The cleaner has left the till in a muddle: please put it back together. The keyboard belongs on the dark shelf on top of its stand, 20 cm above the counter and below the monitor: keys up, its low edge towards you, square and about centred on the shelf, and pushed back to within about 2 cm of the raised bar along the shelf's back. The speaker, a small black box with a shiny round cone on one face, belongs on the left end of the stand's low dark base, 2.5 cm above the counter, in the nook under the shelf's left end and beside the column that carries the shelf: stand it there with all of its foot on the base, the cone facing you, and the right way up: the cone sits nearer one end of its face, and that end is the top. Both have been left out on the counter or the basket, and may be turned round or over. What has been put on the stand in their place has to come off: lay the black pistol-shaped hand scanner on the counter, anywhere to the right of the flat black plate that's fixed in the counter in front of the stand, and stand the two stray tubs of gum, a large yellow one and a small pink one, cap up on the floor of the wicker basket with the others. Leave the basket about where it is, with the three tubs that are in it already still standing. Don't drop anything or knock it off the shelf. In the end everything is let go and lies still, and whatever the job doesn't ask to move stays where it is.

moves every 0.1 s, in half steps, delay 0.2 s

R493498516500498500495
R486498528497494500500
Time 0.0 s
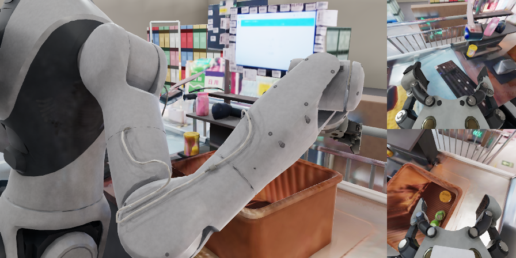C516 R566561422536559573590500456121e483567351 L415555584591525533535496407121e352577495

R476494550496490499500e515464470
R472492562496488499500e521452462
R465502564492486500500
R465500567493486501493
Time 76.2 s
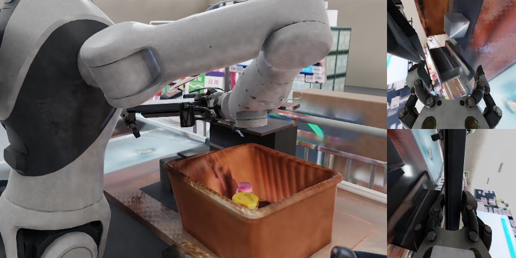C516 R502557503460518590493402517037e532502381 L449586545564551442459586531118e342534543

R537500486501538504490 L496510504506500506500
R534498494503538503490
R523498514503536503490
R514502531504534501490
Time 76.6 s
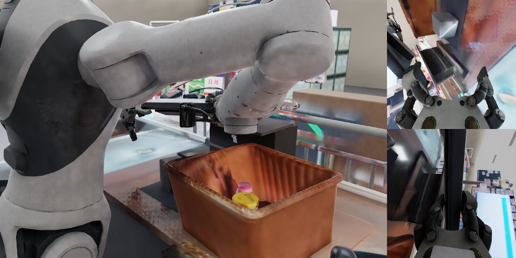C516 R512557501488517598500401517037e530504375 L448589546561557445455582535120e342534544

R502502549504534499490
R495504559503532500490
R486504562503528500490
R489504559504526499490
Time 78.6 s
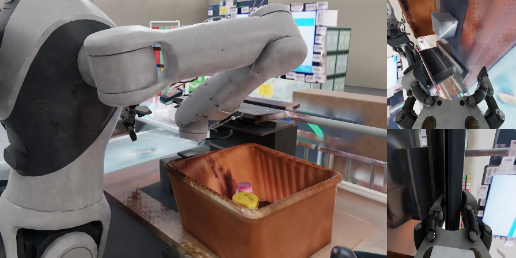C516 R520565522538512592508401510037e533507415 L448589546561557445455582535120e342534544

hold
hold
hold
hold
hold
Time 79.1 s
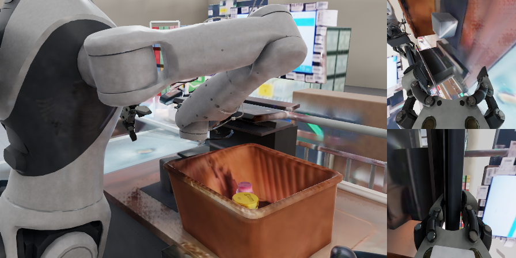C516 R520565522537512592507401510037e533508416 L448589546561557445455582535120e342534544

hold
R499500501500500500540
R499500501500500500540
R500500500500500500540
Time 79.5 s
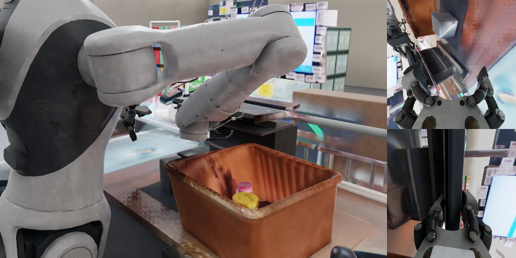C516 R520565522537512592507401510039e533508415 L448589546561557445455582535120e342534544

R500500500500500500520
R500500500500500500506
hold
hold
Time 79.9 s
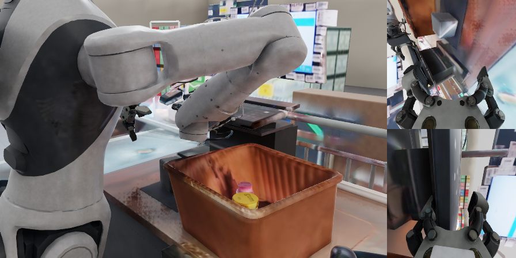C516 R519565522537512592508401509082e533508416 L448589546561557445455582535120e342534544

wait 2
R500508500499502499500
R499514501499504499500
R496528504499508499500
R493534507499510499500
R480534523497512500500
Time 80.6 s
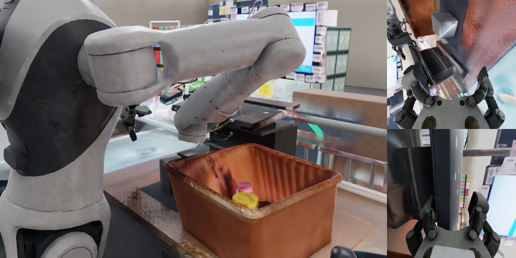C516 R520567522540512591507401510082e532509418 L448589546561557445455582535120e342534544

R471526536497514500500
R461522548496516499500e457516592
R458518554496516499500e447508597
R465506541499508499500
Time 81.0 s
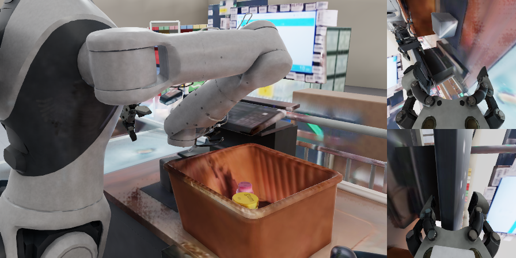C516 R517573527552513584508401511082e528514430 L448589546561557445455582535120e342534544

R482504530499504499500
R500508528497506500500
R512506528e480486526
R517504522e485478519
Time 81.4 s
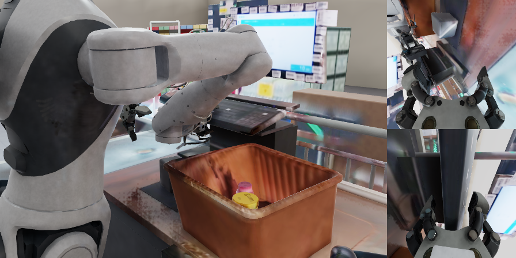C516 R513574534556514582508401511082e522515440 L448589546561557445455582535120e342534544

R517496517
R518498513
R500500500500500500500
R500500500
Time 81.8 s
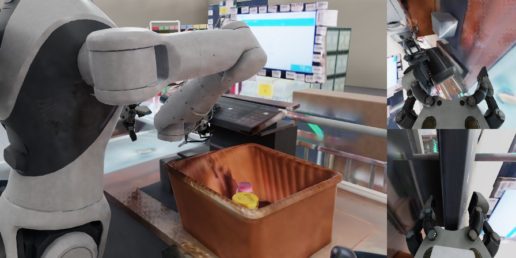C516 R515574538556514582508401511082e520513443 L448589546561557445455582535120e342534544

R496502501
hold
hold
hold
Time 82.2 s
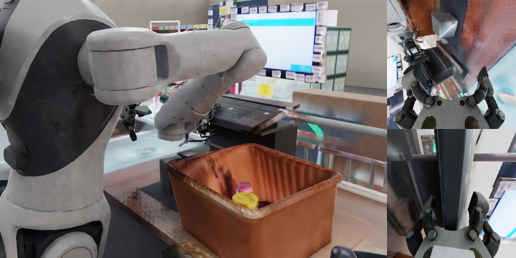C516 R515573538556513582508401511082e520514443 L448589546561557445455582535120e342534544

hold
hold
R503502491
R507504484497500497500
R515502479
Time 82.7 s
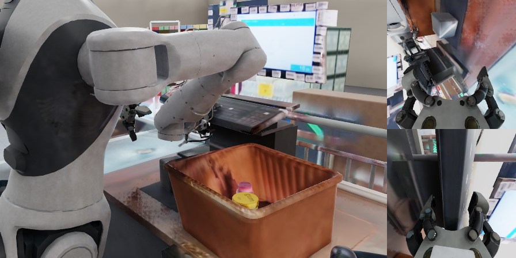C516 R515574538556514581508401511082e520514443 L448589546561557445455582535120e342534544

R518498479
R518498479e506480491
R513498487e501482496
R510496493
